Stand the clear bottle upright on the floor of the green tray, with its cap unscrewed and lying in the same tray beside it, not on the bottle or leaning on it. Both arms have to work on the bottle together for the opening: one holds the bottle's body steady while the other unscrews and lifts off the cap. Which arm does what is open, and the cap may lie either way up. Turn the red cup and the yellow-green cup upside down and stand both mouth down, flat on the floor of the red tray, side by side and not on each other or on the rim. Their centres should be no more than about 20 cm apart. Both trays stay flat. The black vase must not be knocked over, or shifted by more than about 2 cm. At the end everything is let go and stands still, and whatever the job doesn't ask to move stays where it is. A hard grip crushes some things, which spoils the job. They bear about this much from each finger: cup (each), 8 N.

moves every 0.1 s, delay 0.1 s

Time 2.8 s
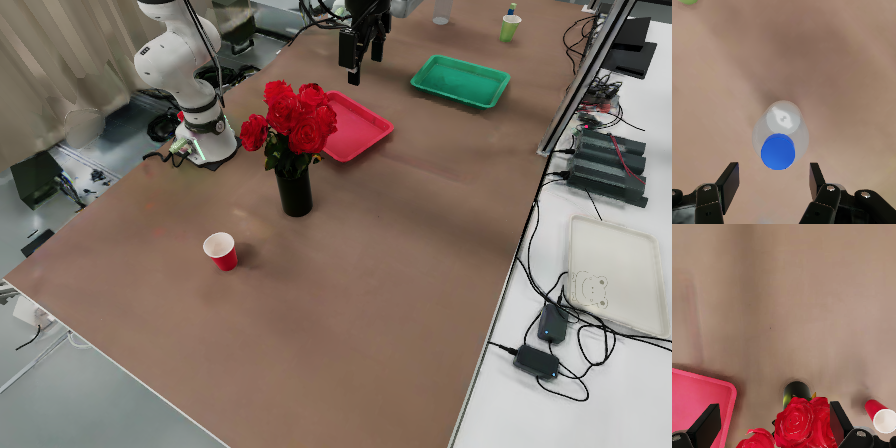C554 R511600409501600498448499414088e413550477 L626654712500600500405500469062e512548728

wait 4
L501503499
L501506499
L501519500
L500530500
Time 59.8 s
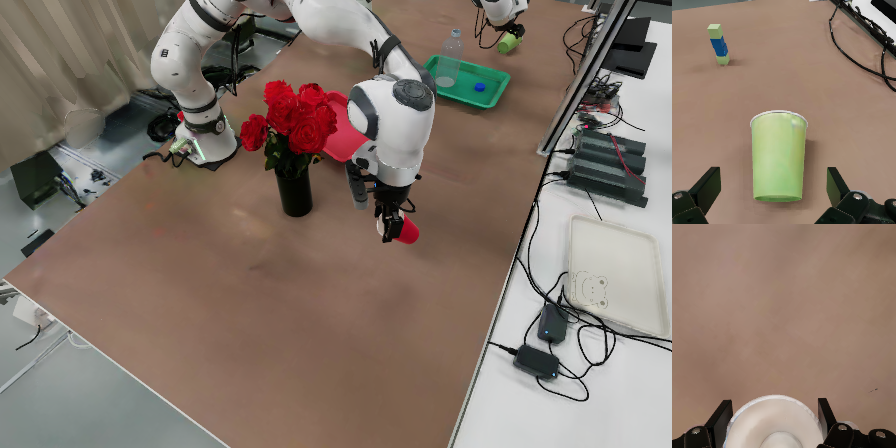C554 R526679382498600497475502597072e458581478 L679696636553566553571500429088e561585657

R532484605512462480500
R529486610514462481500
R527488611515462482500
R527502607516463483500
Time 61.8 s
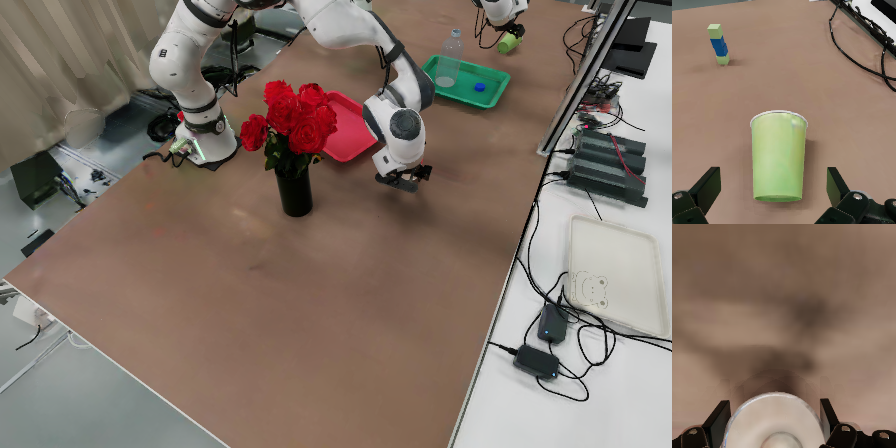C554 R551711450518589542409499541079e460583481 L679696636553566553571500429088e561585657

R505501496
R503501497
hold
hold
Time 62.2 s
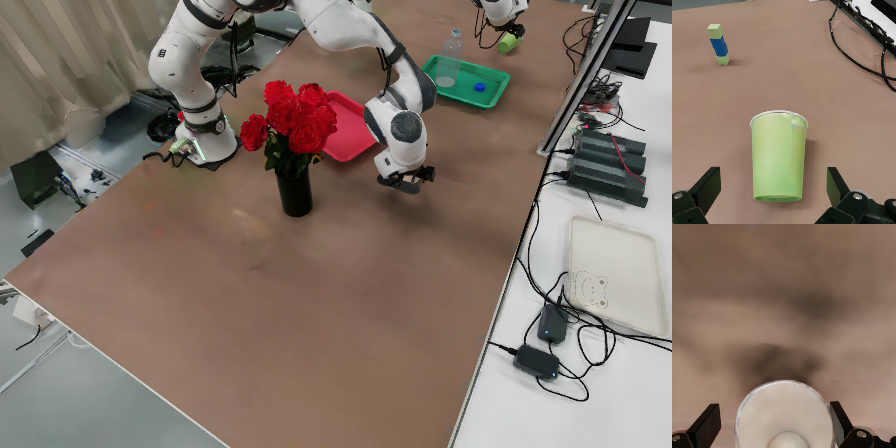C554 R553711449519588542409500542088e460584479 L679696636553566553571500429088e561585657

R499500502
R499499503
R498499502
R498499501
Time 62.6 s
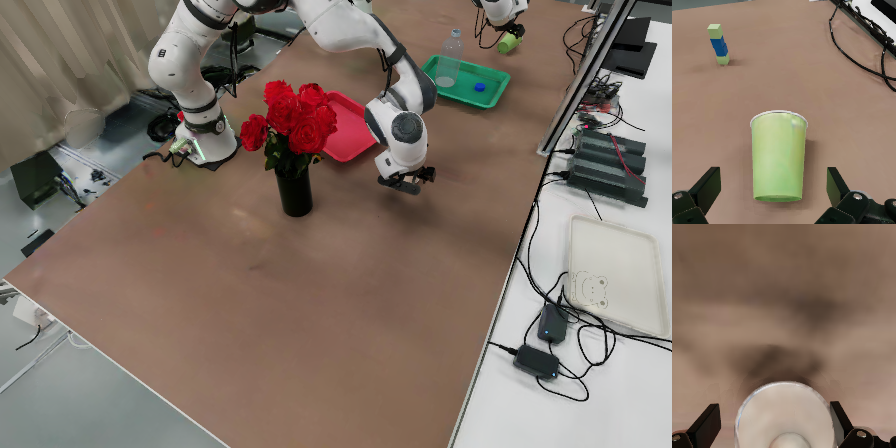C554 R553711449519588543409500542088e461584479 L679696636553566553571500429088e561585657

R498499501
R498499501
R498491500
R499483500
R499466500
R498450500498500501500
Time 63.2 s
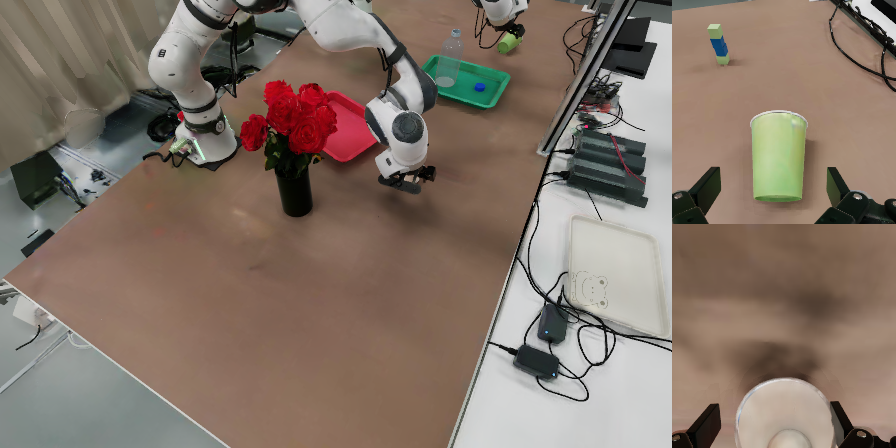C554 R554709449520588543409500541088e460583480 L679696636553566553571500429088e561585657

R497448504490500505500
R497451509483501508500
R498468519471502514500
R499485524461502517500
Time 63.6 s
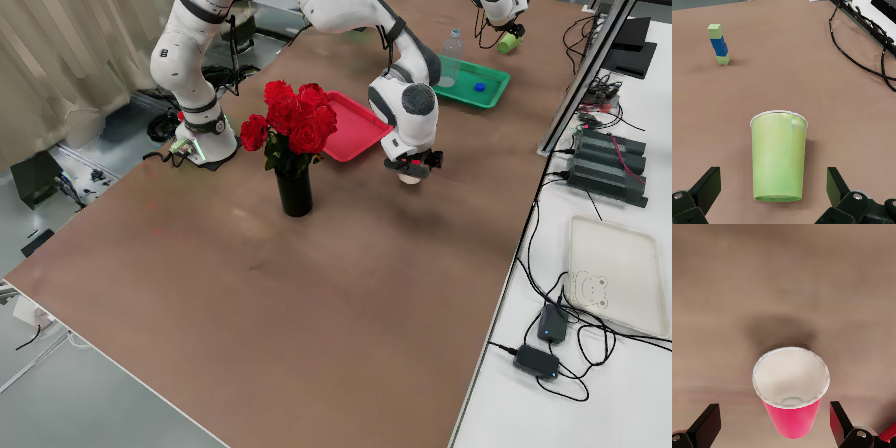C554 R555695449513594532408499539088e457578487 L679696636553566553571500429088e561585657

R502498526453502519500
R506504526448502519500
R510506519445502519500
R515505513444501519500
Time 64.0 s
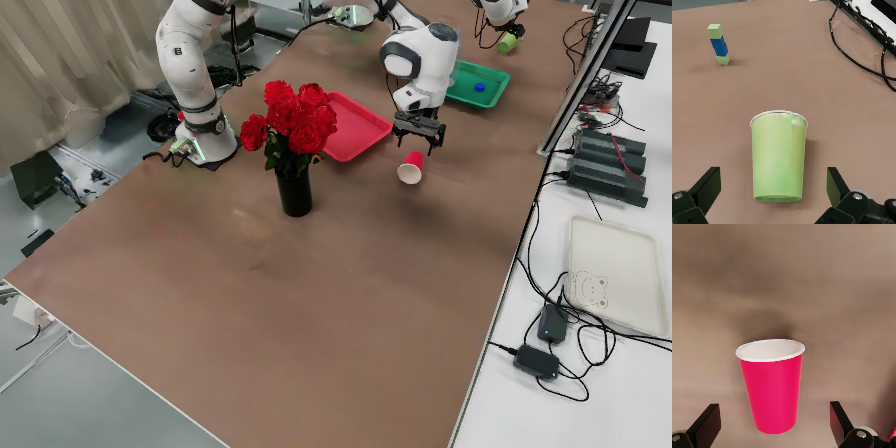C554 R554694459493600493408496540088e457580504 L679696636553566553571500429088e561585657

R519504507446501518500e527583554
R522502504449500516500
R522500500460500511500
R521498497470499507500
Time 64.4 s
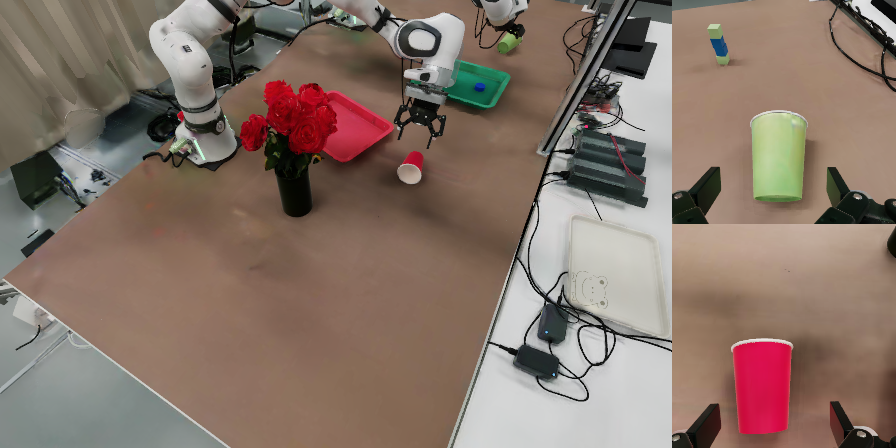C554 R555696466471578444409496542088e463599521 L679696636553566553571500429088e561585657

R518495495481499503500
R515492495489499501500
R513491496494500499500
R511490497497500498500
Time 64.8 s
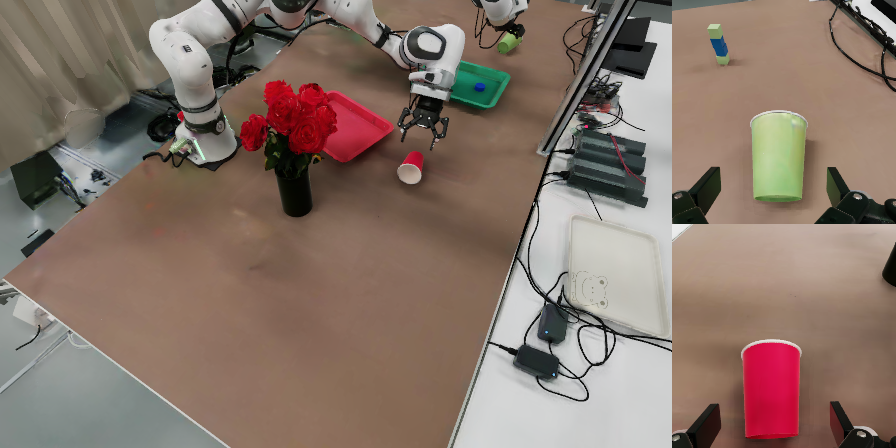C554 R557697465468568434409497541088e466612523 L679696636553566553571500429088e561585657

R509491498497500498500
R507493500498500498500
R505496502
R503499502
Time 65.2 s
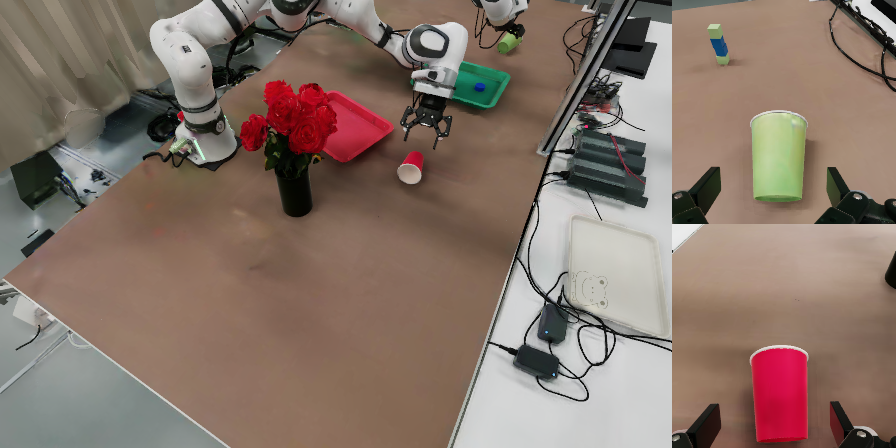C554 R559695464469567433409499542088e467613522 L679696636553566553571500429088e561585657

hold
hold
hold
hold
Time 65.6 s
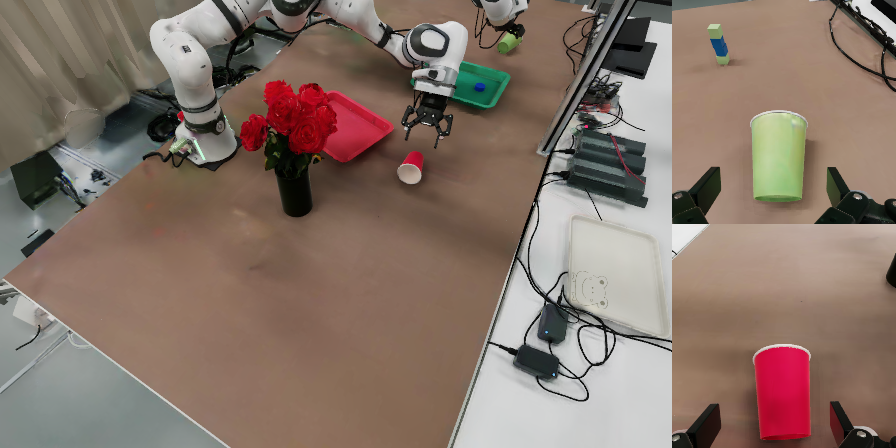C554 R560695464469567432409500542088e467613522 L679696636553566553571500429088e561585657

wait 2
R499500499 L501501501
R498502498 L502503502
R496507494500498500500 L507508506
R493512490 L512514510
R490517486500496500500 L516520514
R488520484501496500500 L520524515
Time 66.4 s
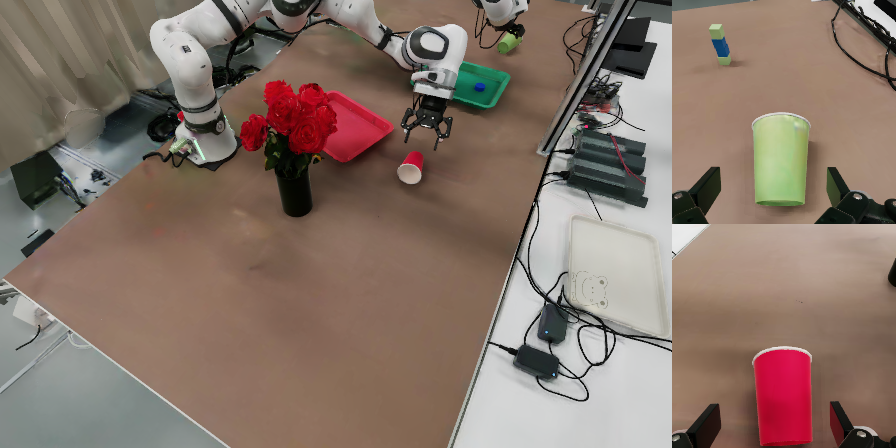C554 R559697462469566432409500541088e467613522 L680697638552566554571501430088e562586657

R487517488501496500500 L519522511
R488512492501496500500 L517519507
R491506497501497500470 L512513501499501500471
R493501501502497500470 L509508497499501500471
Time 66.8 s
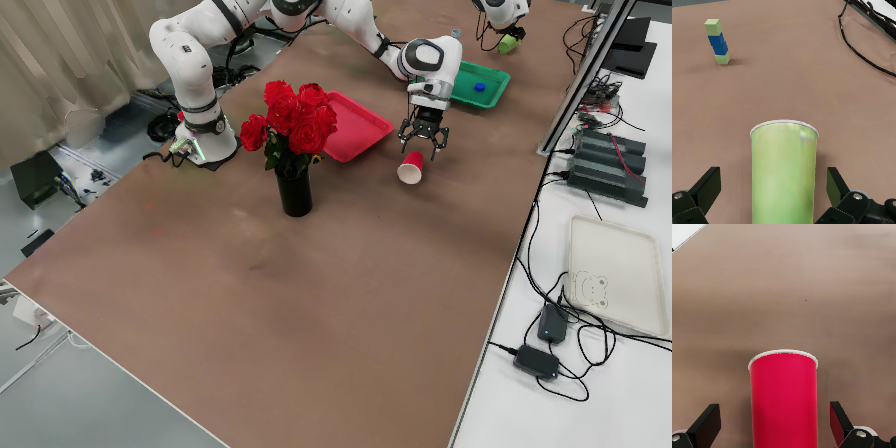C554 R557702458470566431408500540086e467613523 L683702643552566554572501430086e565589657

R494498502502498500474 L506505495498502500475
R495497502502498500485 L505504496499502500485
R495496502502498500495 L505504497499502500495
R495496501 L505504497
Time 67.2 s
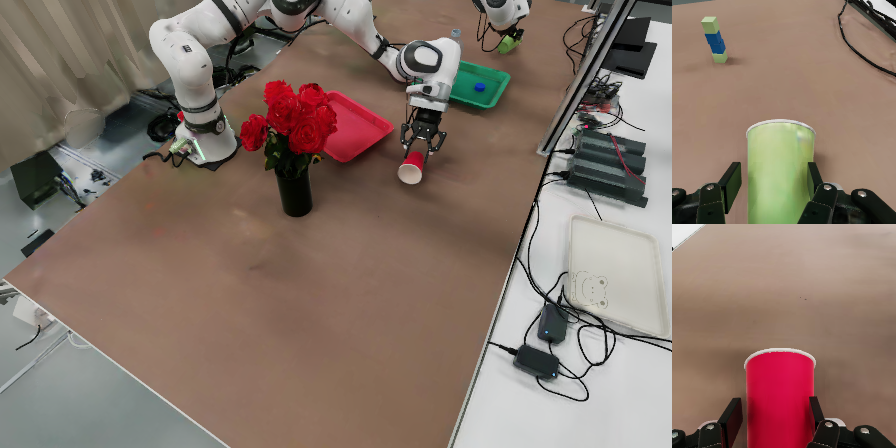C554 R557703458471566430408501539058e466613524 L684702643552566554572501430059e566590656

R494497501 L504504498
R493498499 L503503499
R494500497 L502502500
R496501496
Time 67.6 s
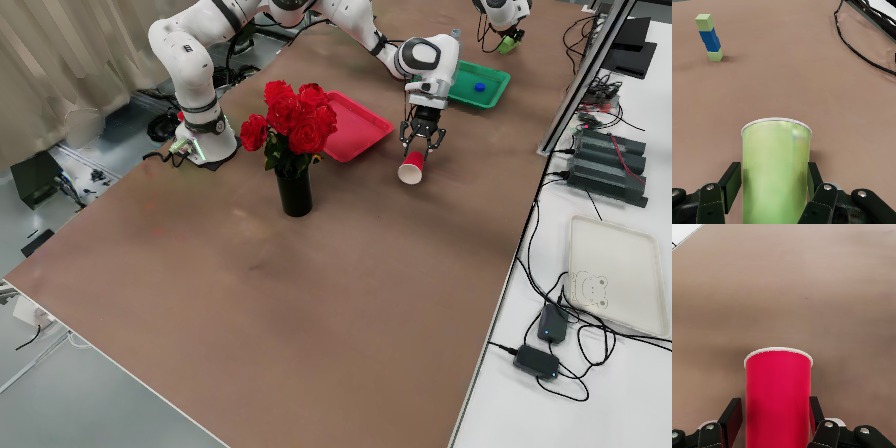C554 R556702459472567431407500538058e465610525 L685703642552567553571500429059e566590656

R499501497
R501501498
R502501500 L500500500
R503502500 L500501500
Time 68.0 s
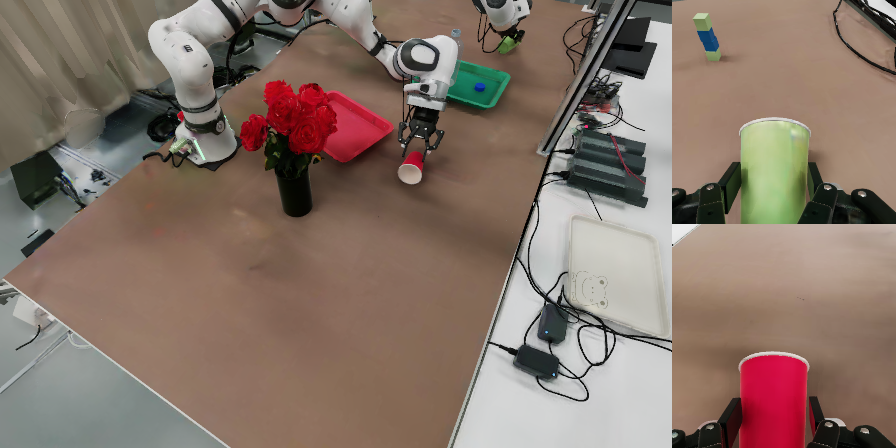C554 R555702458472567431407499538058e465610525 L685704642553567553571500429059e566591656

R502506500 L500505500
R502510500 L500509500
R502514500 L500513500
R502518500 L500515500
R502518500 L500513500
R501519500 L500511500
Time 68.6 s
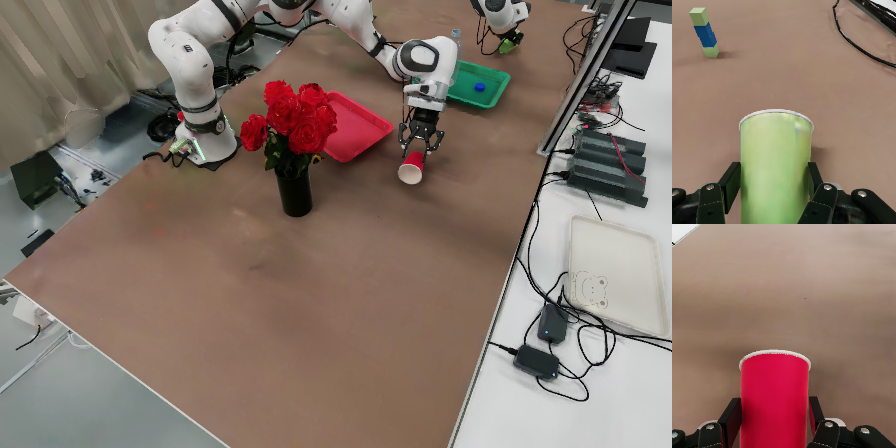C554 R555703458472567431407500537058e465610525 L685706642553567553570501429059e566592656

R501517501 L500509500
R502515501 L500508500
R503511501 L500508500
R504510501 L500508500
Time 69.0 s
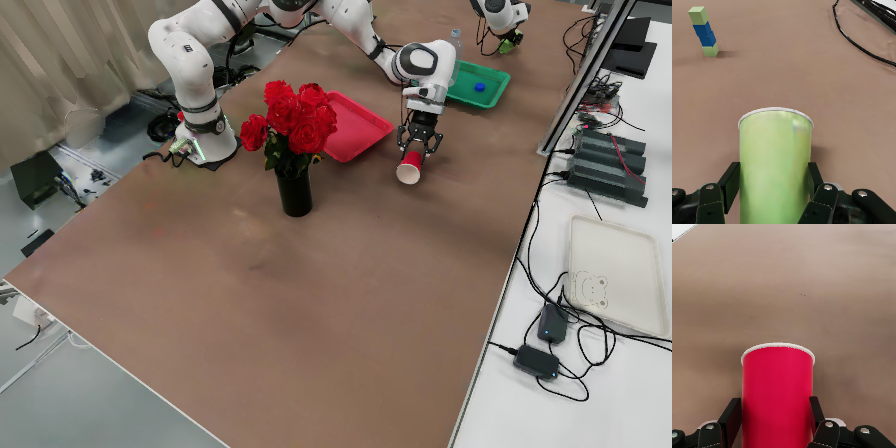C554 R554705458472566431407499537058e465611525 L685707642553566553570501429059e567593655

R504509501 L500508500
R504509501 L500508500
R504509501 L500508500
R504508501 L500508499
R504507501 L500508499
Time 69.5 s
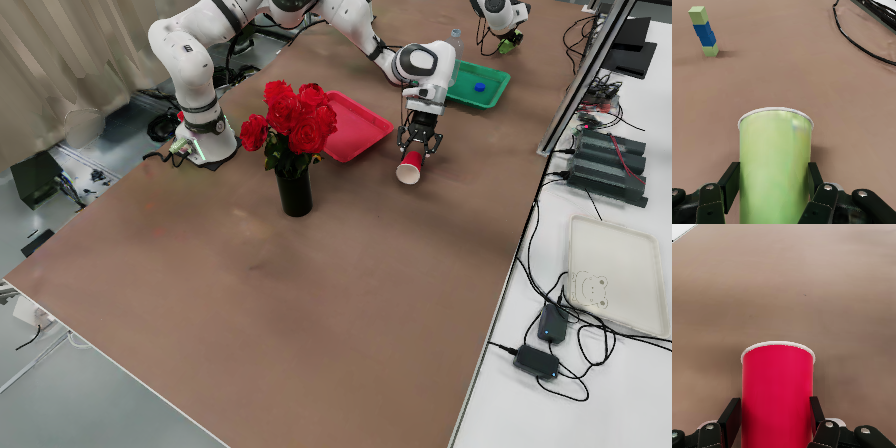C554 R555706458472566430407499537059e465611525 L685707642553567553570501429059e567592656

R504507501 L500508499
R503507501 L500508499
R503503501 L500504499
R503500501 L500501499
R503489501 L500490499
R503478501 L500479499
R502466502502501498500 L496468498498499500500
R499456503504500498500 L490458498498499501500
R493453511513496497500 L471456493496500505500
R485453517520491496500 L452459489494501508500
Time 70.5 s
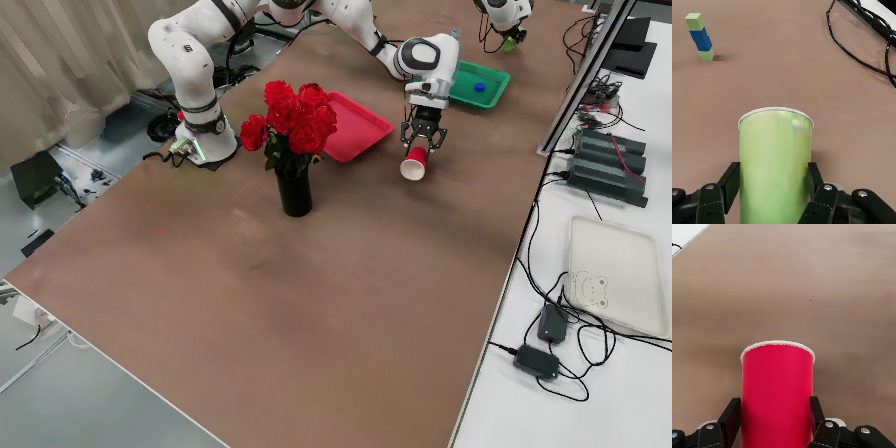C554 R558698458476568431407502536059e463605525 L687700639554568550569498428059e565588658

R476458526531486494500 L425467483491503512500
R466464533539483493500 L405474479490504515500
R456469539545481495500 L390477479488505517500
R450474543549480496500 L383477481487506519500
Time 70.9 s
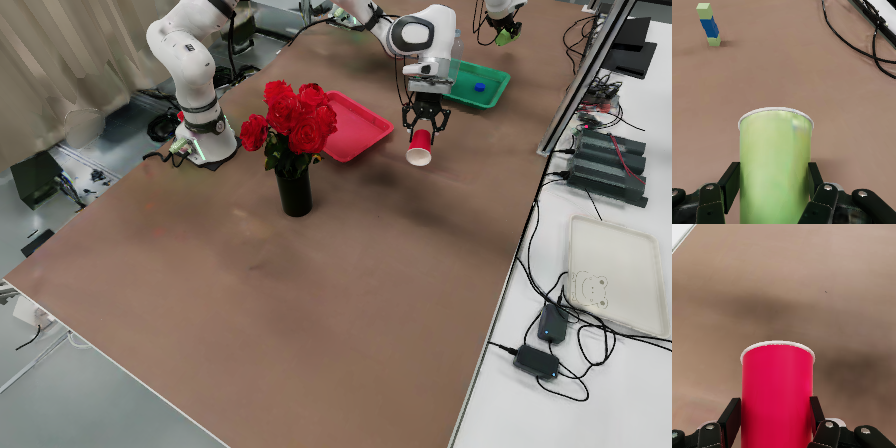C554 R558687462489584447403502523059e456588522 L672694631549576542567498426059e559577663

R444479547551479498500 L381475484487506519500
R443482547551478498500 L381474487487506519500
R437487545550477499500 L381474489487507519500
R432491542549477500500 L382474490488507519500
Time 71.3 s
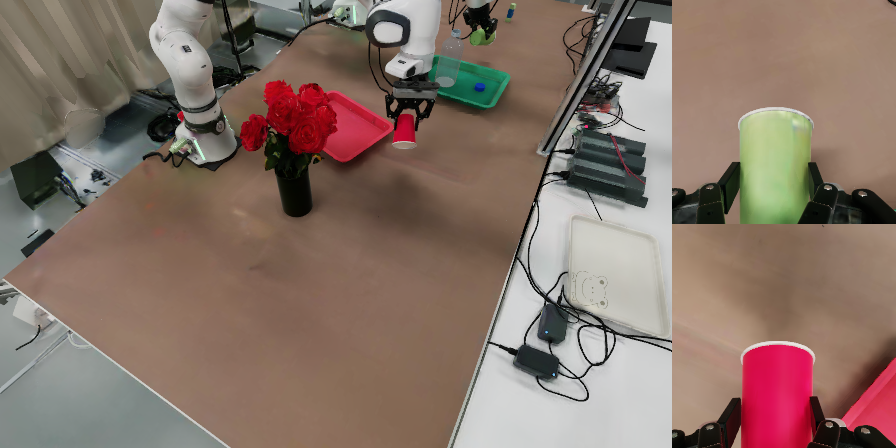C554 R545683474498600497400498501059e443566506 L638688619536589527563498422059e549562676

R423499541548478504500 L384475489488507519500
R418504541547478506500 L386477489489507519500
R418512540545479508500 L390479487489507519500
R419518539543480509500 L393481485490508518500
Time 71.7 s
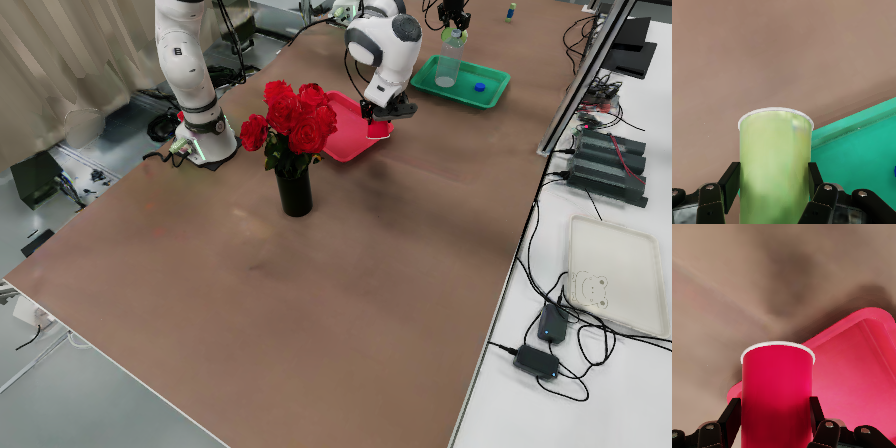C554 R526684484490592537402497480059e437560495 L610682611522597514559498419059e543554688

R432525533536484509500 L399484481490508518500
R445531526530487509500 L403487478491508518500
R465530518520491506500e530523489 L409491473491508518500
R480526512513494504500e524520491 L414494469491508518500
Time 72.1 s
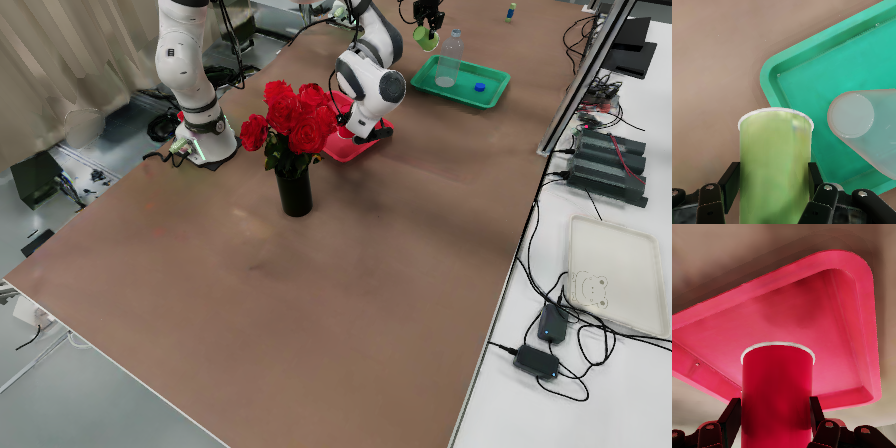C554 R504693494472571565408499462059e442563490 L577678600501600500553499415059e538550695

R492514507507497502500 L420497463491508518500
R499503503505499501500 L425499457491508517500
R502496501504500501500 L431503450491508517500
R503494501503501501500 L435507444492508517500
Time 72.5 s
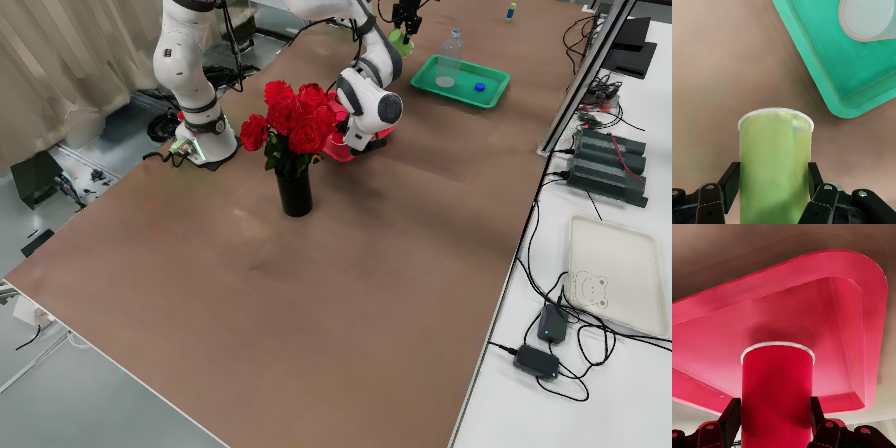C554 R502698496469568567409499459059e447567488 L553676587481598490547500412059e535551691

R502495500503501501500 L438512439492508517500
R500496500503501501500 L440514435493508517500
R500498500 L440515434493508517500
L440515433494508518500
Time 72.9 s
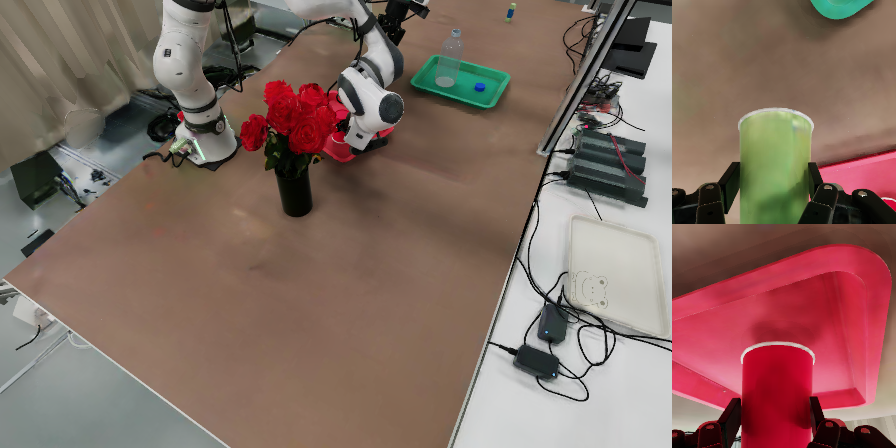C554 R502697496469567568409499459059e447567488 L536677571465592483542499409059e535555682

L439513434494509519500
L439511434494509520500
L438512436494509520500
L436513437494509520500
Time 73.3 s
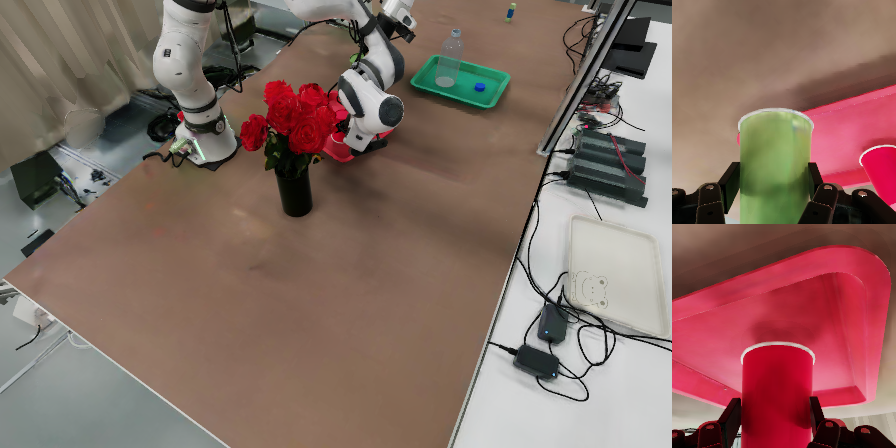C554 R502697496469566569409499459059e447567488 L517680551447582479536499407059e536565667

L440521445495508518500
L444528452496507516500
L458536466497506512500
L470540476498505509500
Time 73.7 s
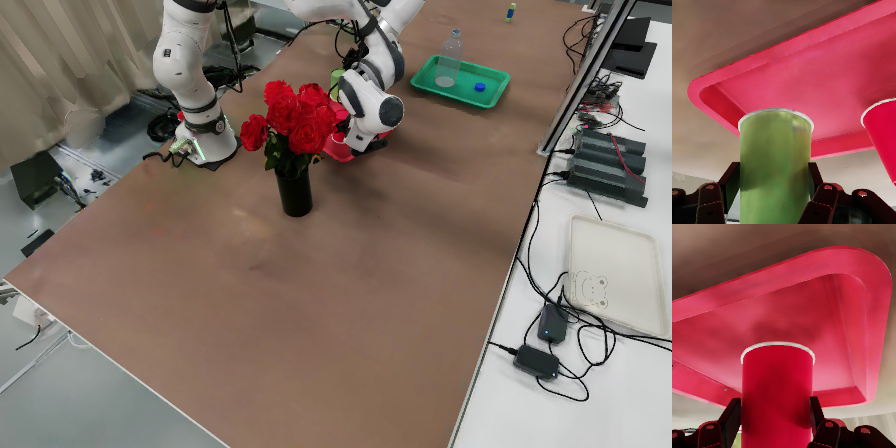C554 R502697496469566569409500459059e447567488 L500686536433571478531500405059e538578654

L483534487499504506500
L490526493499503503500
L494513498499503502500
L494504500500503501500
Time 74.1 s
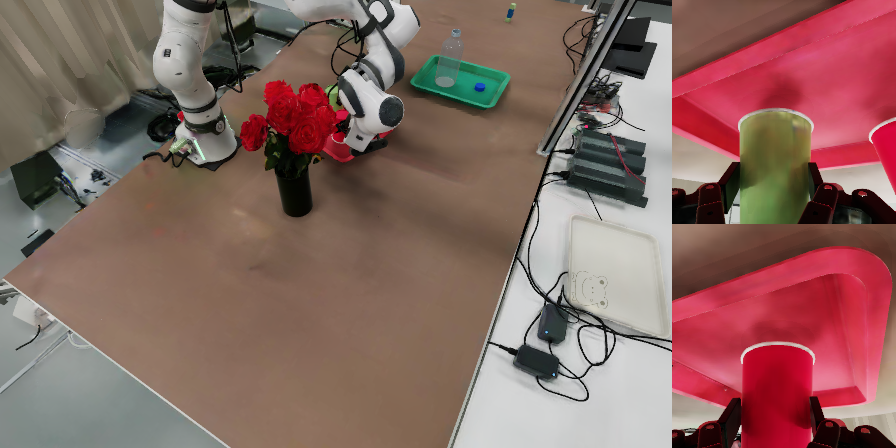C554 R502697496469566569409500459059e447567488 L496697531429567478530501405059e539589647

L493499502
L492498504
L492500505501503500500
L492501506501503500500
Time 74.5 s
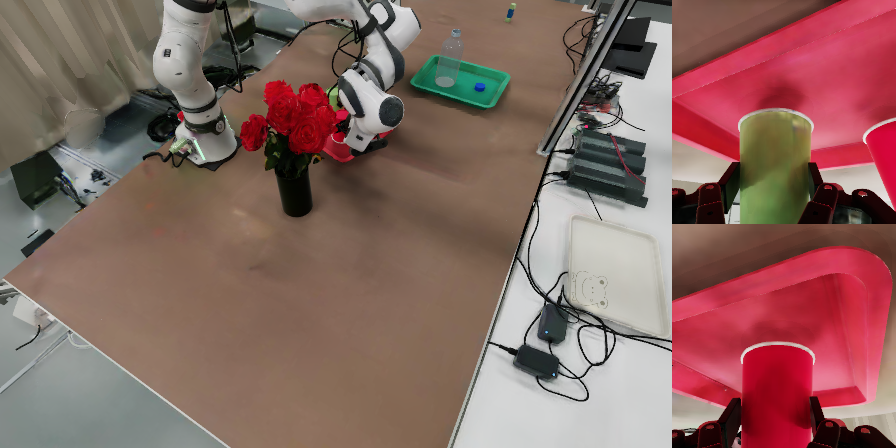C554 R502697496469566569409500459059e447567488 L496697530428566478529500404059e539591646

L493501506
L495502505
L497502503
L500502503
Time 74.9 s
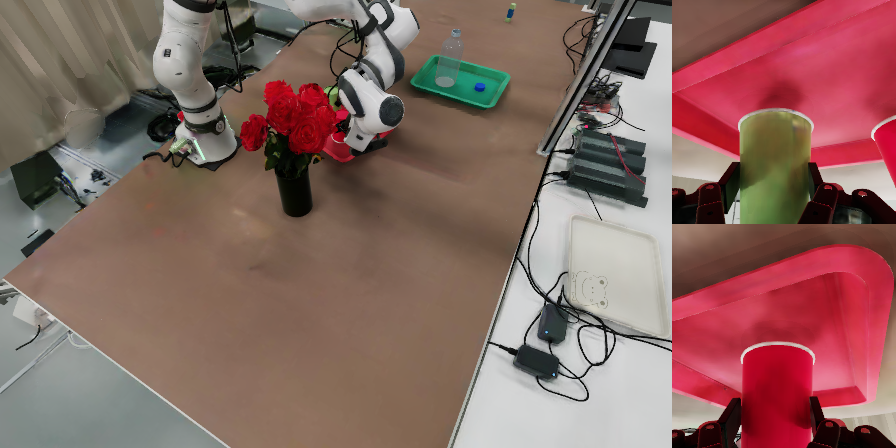C554 R502697496469566569409500459059e447567488 L494697531427565479528501404059e539591646

L502502502
L503502502
L503502502
L502502502
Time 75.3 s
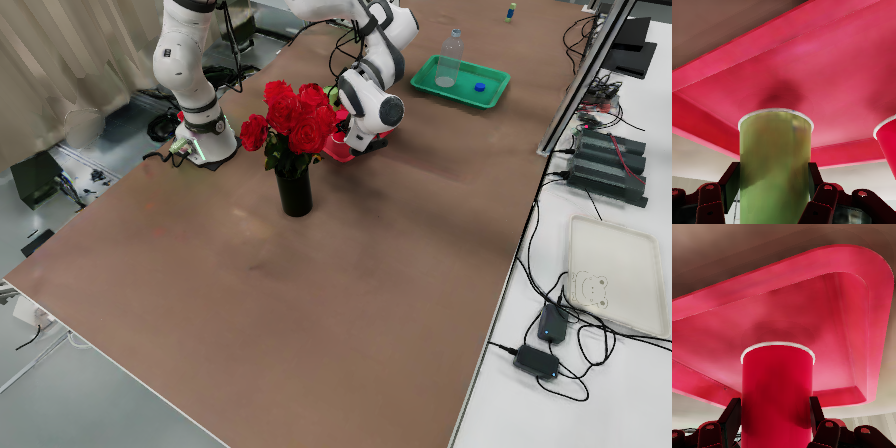C554 R502697496469566569409500459059e447567488 L494697531427565479528501404059e539591646

L501501502
hold
hold
hold
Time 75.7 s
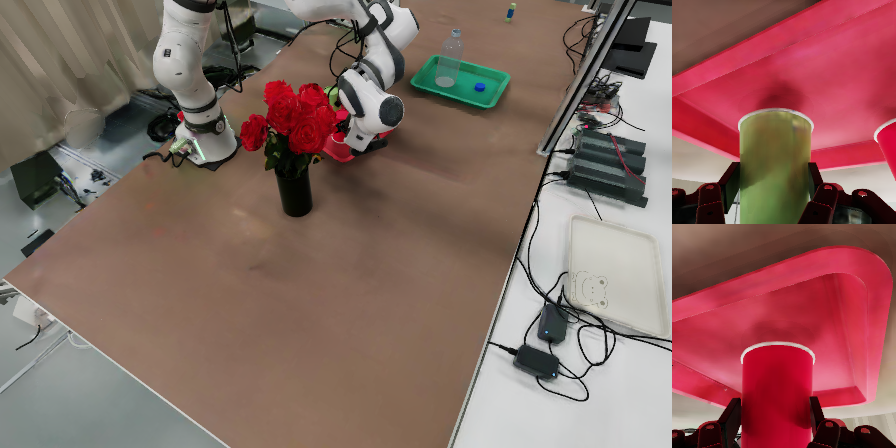C554 R502697496469566569409500459059e448568488 L494698531428566480527500404059e539591646

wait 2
R499502500 L500502501
R499504500 L500505501
R499512500 L500512501
R499519500 L500519500
R500521500 L500519499
R501522499 L501517497
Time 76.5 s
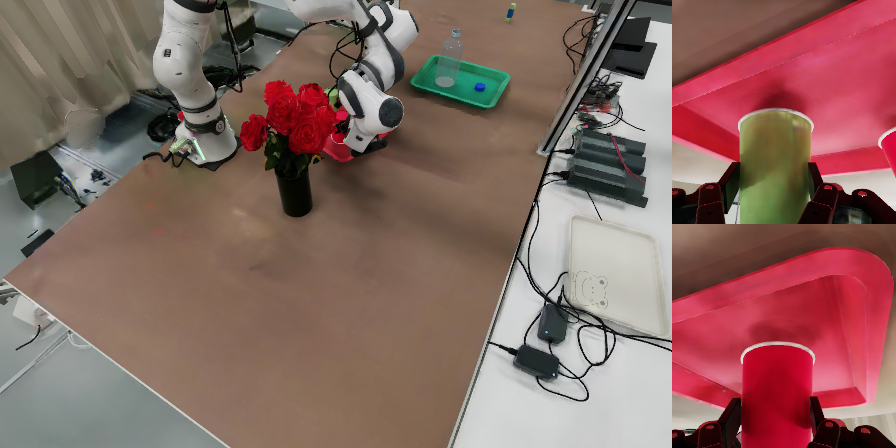C554 R502698496469565569409499459059e448568488 L494700533428566481527502404059e539591646

R502517499 L501511494
R503512500 L501505492
R504508500499500499530 L501503491498499500529
R505507500499500499530 L501503491498499500529
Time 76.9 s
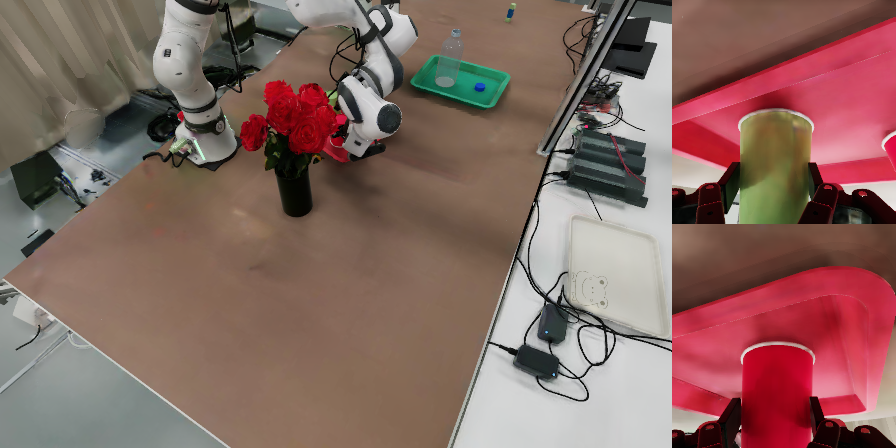C554 R501701496468565569409499459062e450570488 L494703534427566482526502404062e539593645

R505506500499500499527 L501503491498499500525
R505506500499500499516 L501503491498499500516
R504506500500500499507 L501502492498499500506
R503505500 L500502494
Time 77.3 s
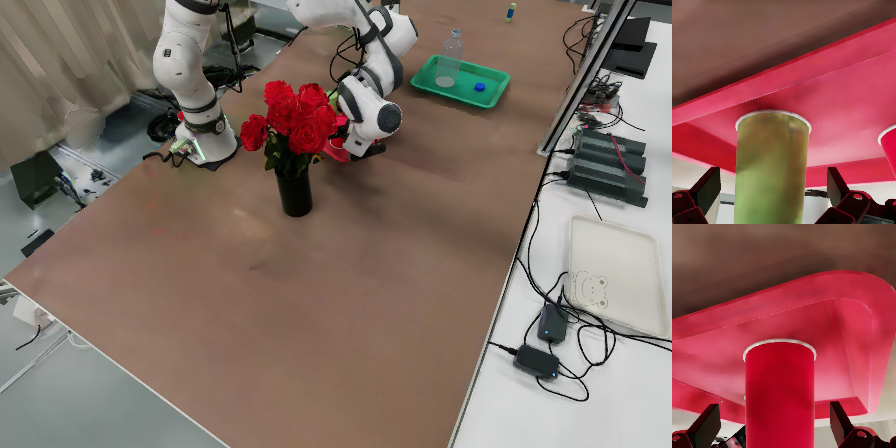C554 R501702496469566568409499459088e450570488 L494704533428566481526501404088e539594645

R502503500 L499500496
R502502499 L498499498
L498498499
L499498500
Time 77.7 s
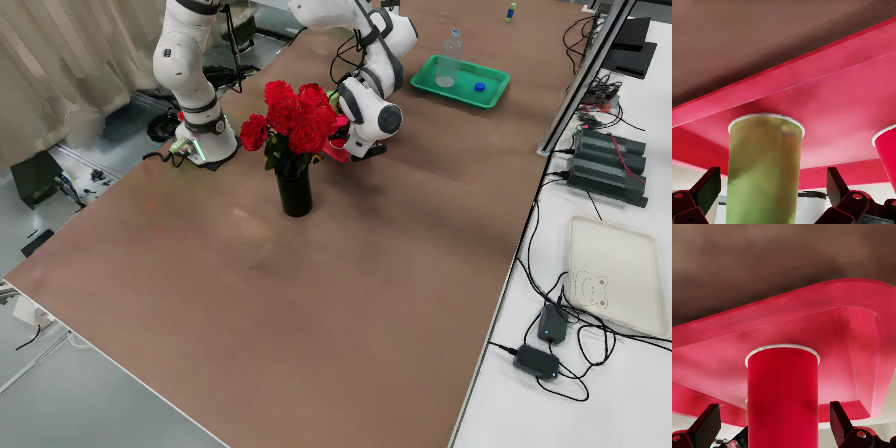C554 R502703496469566568409499459088e451571488 L494704532428566480527500404088e539594644

R500498499
R499498499
R499498500
R499498500
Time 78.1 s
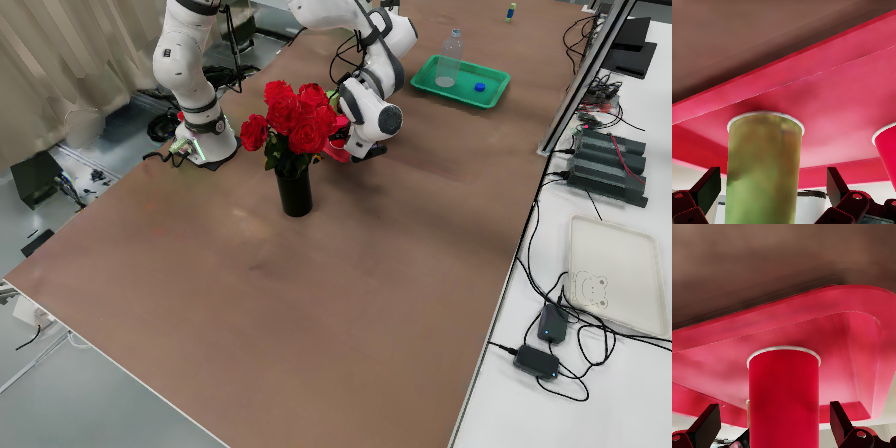C554 R502703495469566569409500459088e451571488 L494704531428566480527500404088e539594644

R501494497 L505495502
R503490493 L509491503
R508477481 L521478507
R511466471 L531466511
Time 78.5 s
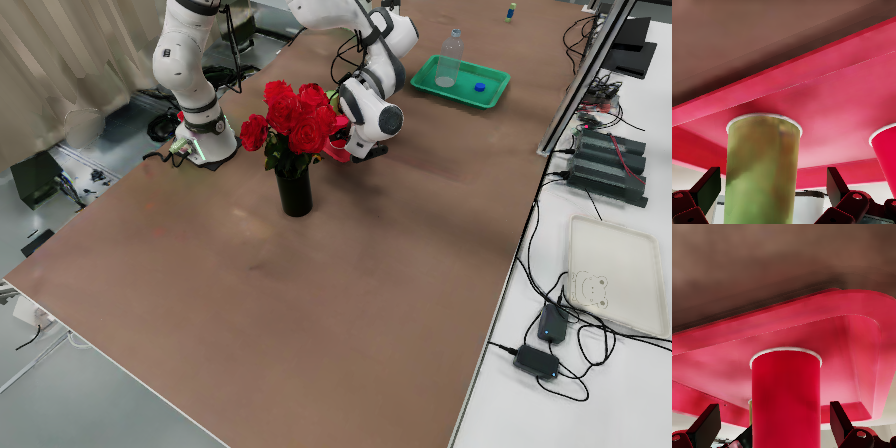C554 R503703494470566569408501460088e451571487 L495704531428566480527500404088e540594645

R512449463 L536448516
R511437460 L538436522
R506437470498500503500 L530438525502502499500
R502442480498500503500 L520445526503502499500
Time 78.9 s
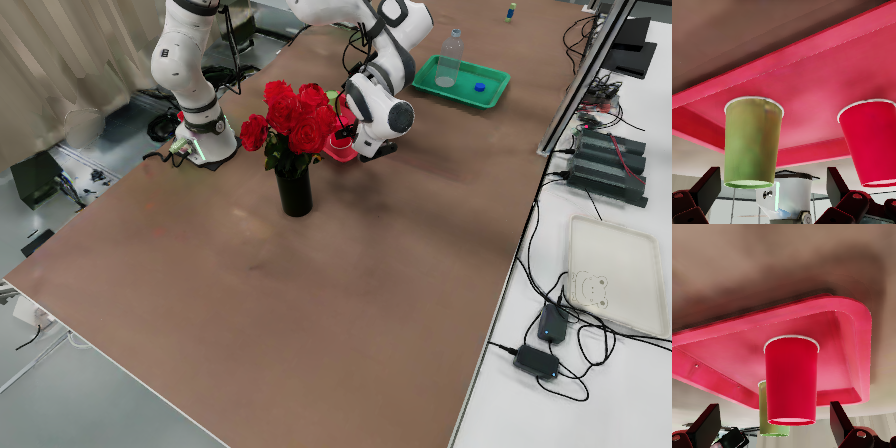C554 R509688483472566570408503460088e449569484 L507688530427564476528497404088e544588649

R497459491498499504500 L509464525505501498500
R493475497498499504500 L502481522506501498500
R491488500498499504500 L499494520506501498500
R490494500498499504500 L499500518506501498500
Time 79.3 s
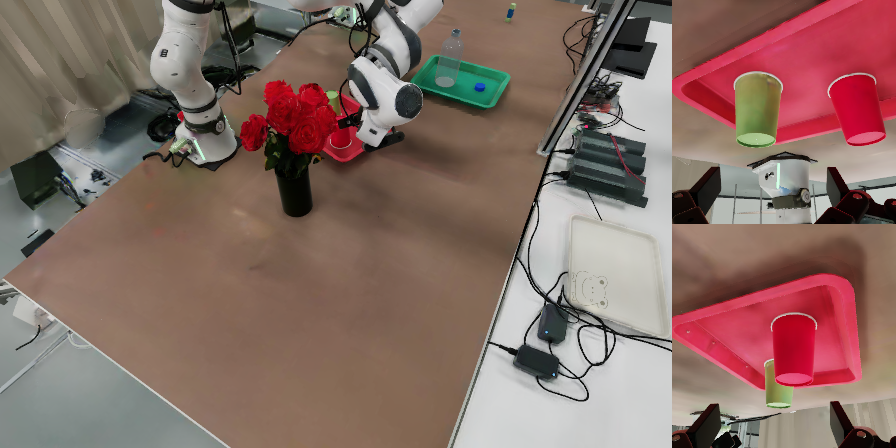C554 R511679481472566570408504460088e445566482 L509678532427564476528497404088e545581653

R490496500498499504500 L500502517505501498500
R490496500498499504500 L500501515505501498500
R490496500498499504500 L501499514505501498500
R490496500498499504500 L501498512504501499500
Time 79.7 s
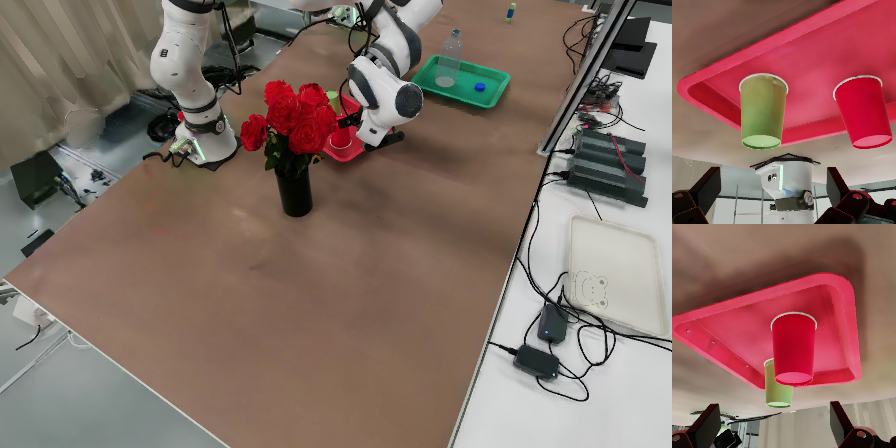C554 R511679481472566570408503460088e445566482 L509679533427565478528498404088e545581654

R493496500498500503500 L501497509
R495496501 L501498505
R497496501 L500500503
R498497501
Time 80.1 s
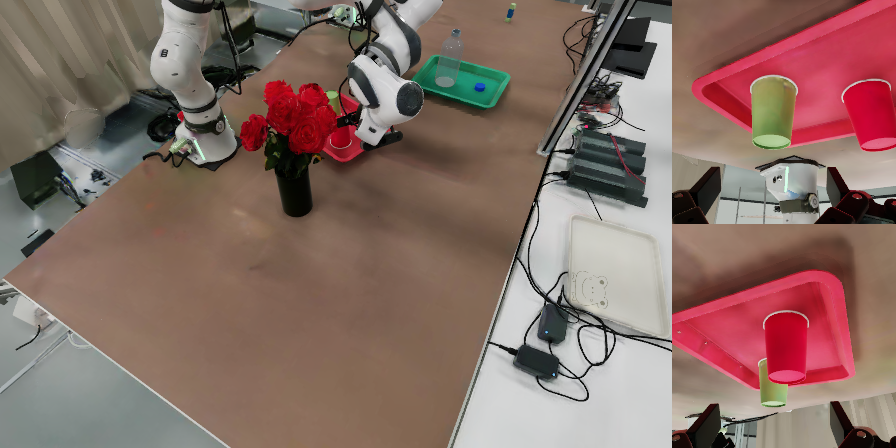C554 R509678481470566569409500460088e445566483 L510678536427566480527501404088e544579655

R498499501
R498500500 L500501498
L500501498
L500500498
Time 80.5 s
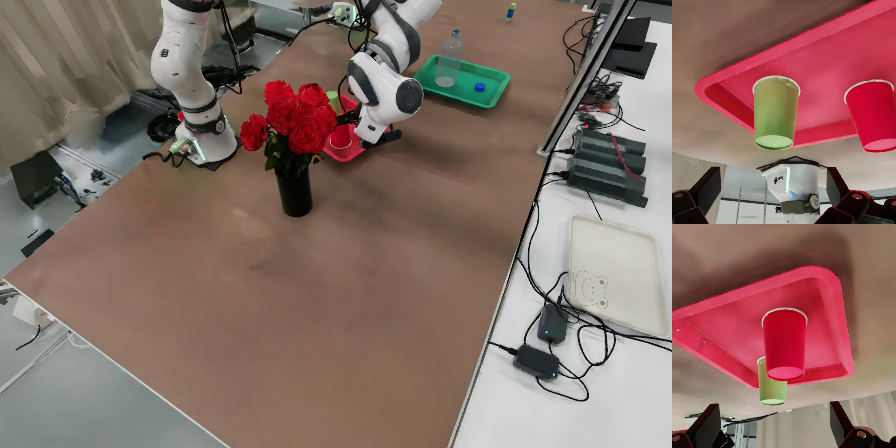C554 R509678481469566569408499460088e444565483 L509678536427566480527501404088e544579655

L500500498
L500500498
L500500498
L500500498
L500500498
L500500498
L500500498
L500500498
L500500498
L500500498
L500500498
L500500498
L500501498
L500501498
L500501498
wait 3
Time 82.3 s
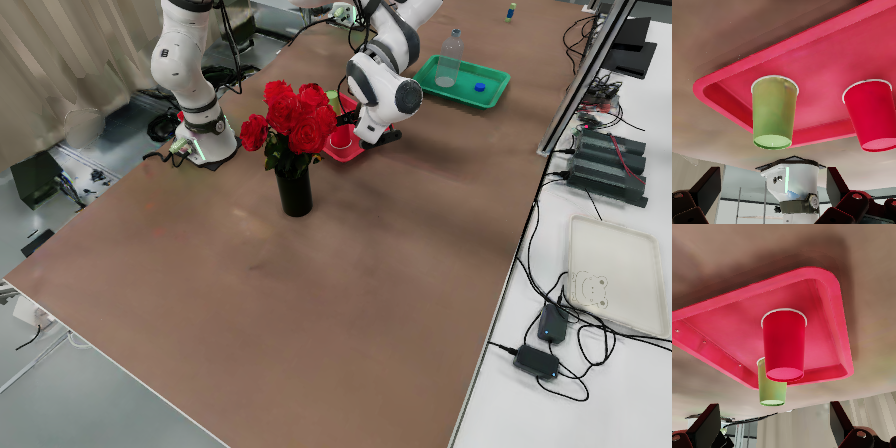C554 R508678481470566569408500460088e444565483 L510678536427566480527501404088e544579655

hold
hold
hold
hold
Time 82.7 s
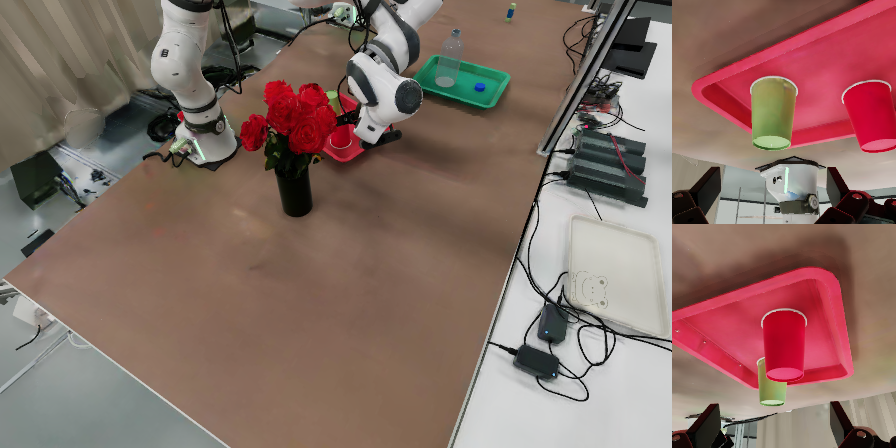C554 R508678481470566569408500460088e444565483 L510679536427566480527501404088e544579654

done
